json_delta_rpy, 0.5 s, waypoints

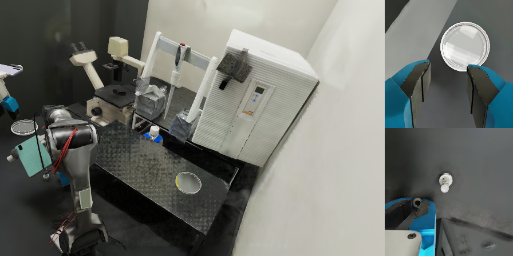R 179 -8 12, 2 0 -100, 40 92 1, 16. L 250 382 97, 27 13 -95, 39 -92 -1, 45. Camera -242 -525 782, 82 19 -54, 38 -88 27

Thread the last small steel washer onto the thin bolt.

{"right": {"position": {"x": -2.3, "y": -0.8, "z": 10.4}, "rotation": {"roll": -0.4, "pitch": 0.1, "yaw": 0.0}, "grip": 0.04}, "left": {"position": {"x": 0.0, "y": 0.1, "z": 0.1}, "rotation": {"roll": 0.1, "pitch": -0.1, "yaw": 0.0}}}
